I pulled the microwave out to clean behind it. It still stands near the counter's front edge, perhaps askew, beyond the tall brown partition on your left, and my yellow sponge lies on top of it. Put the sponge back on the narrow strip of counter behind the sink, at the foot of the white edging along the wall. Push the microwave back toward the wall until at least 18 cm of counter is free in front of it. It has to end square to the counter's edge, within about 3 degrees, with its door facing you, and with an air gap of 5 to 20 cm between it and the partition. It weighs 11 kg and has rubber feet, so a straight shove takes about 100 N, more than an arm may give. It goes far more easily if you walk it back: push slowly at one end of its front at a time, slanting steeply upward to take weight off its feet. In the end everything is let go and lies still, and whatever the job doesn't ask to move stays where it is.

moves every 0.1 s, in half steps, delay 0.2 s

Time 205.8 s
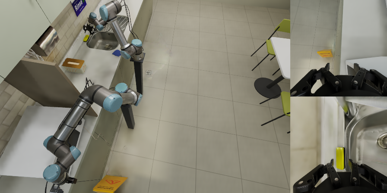C561 R306805651448585510583553483058 L361782237481597486402483515088

L496498501
L496498501
L496498501
L496500501
L496500501
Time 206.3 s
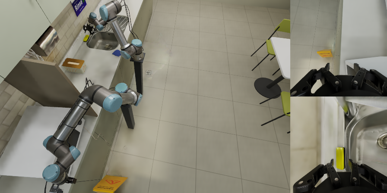C561 R306805651448585510583553483058 L360782237481597486402483515088

L496500499
hold
L496500499
hold
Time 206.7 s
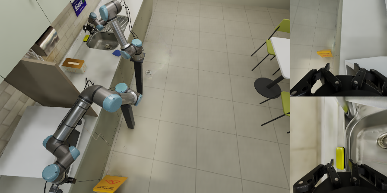C561 R306805651448585510583553483058 L360782237481597486403483515088

L496500501
L494500501
L494500501
L494500501
L494500501
L494500501
L494500501
L494500501
L494500501
L494500501
L494500501
L494500501
L494500501
L494500501
L494500501
L494500501
L494500501
L494498501
L492498501
L492498501
L492498501
L492496501
L492496501
L492496501
L492496501
L490496502
L490496502
L490494502
L490494502
L490494502
L490494500
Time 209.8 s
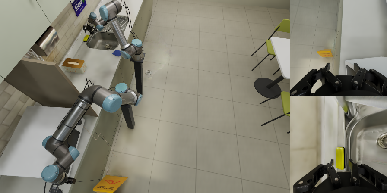C561 R306805651448585510583553483058 L360782236482597486402484514087

L490494500
L488494500
L488494500
L488494502
L488494502
L488494502
L488492502
L488492502
L486492501
L486492501
L486492501
L486492503
L500500500500500500500
hold
L502500500
L508508501
L509508502
L511508504
L511506506
L511502506498500502500
L509498506
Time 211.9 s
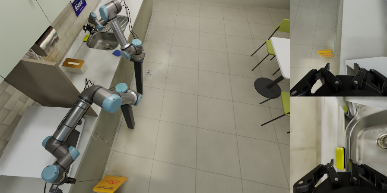C561 R306805651448585510583553483058 L360782237482597486402484514088

L509496506
L509496504
L507496505
L507492503
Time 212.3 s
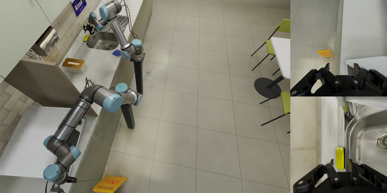C561 R306805651448585510583553483058 L361783237481597486402483514088

L504488501
L504488501
L504490501
L504492499
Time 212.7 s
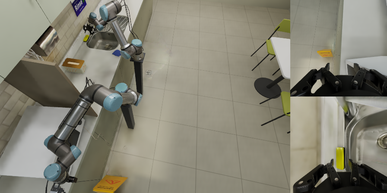C561 R306805651448585510583553483058 L361782238481597486402483514088

L504492499
L504494499
L504494499
L502496500
hold
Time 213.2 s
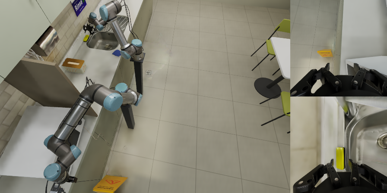C561 R306805651448585510583553483058 L361781238481597486402483514088

hold
hold
L498502500
L496500501
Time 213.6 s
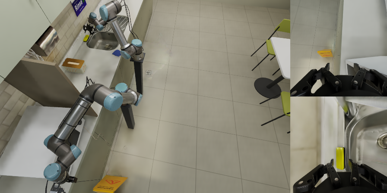C561 R306805651448585510583553483058 L362781238481597486402483514088

L492498499498500500500
L490498500
L492498499
L492498501
L492498501
L492498501
L492500501
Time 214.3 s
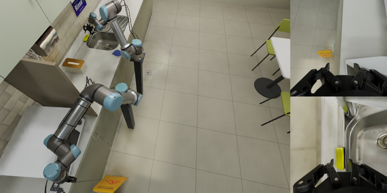C561 R306805651448585510583553483058 L361781238481597485402483514088

L494500501
L494500499
L494500499
L494500499
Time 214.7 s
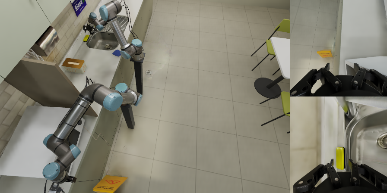C561 R306805651448585510583553483058 L360780238481597485402483514088

L494500499
L494500499
L494502499
L494502501
L492502501
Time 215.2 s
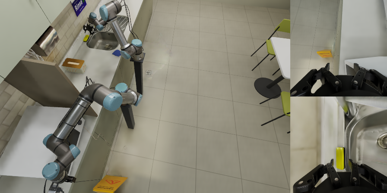C561 R306805651448585510583553483058 L360780238481597484402483514088

L490502502
L490502502
L490502502
L488502502
L487502504
L487502504
L487502504
L489502504
L489502504
L487502504
L487502504
L487502504
L487502504
L487502504
L487502504
L487502504
L489502504
L489502504
L487502504
L487502504
L487500504
L487500504
L487500504
L487500504
L484500503
L484500503
L484498503
L484498503
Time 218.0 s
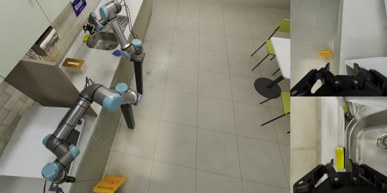C561 R306805651448585510583553483058 L360780238482597484402484513087

L484498503
L484498503
L484498503
L484498503
L482498503
L482498503
L482498503
L482498503
L482498503
L482498503
L482498503
L480498504
L480498504
L480498504
L480498504
L480498504
L480498504
L480498504
L480498504
L480498504
L480498504
L480498504
L480498504
L480498504
L480498504
L480498504
L480498504
L480498504
L480498504
L480498504
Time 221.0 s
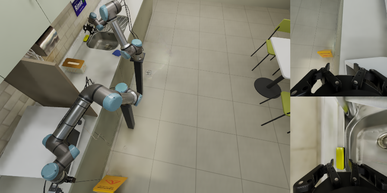C561 R306805651448585510583553483058 L360780237482597485402484513087

L478498504
L478498504
L478498504
L478498504
L478498504
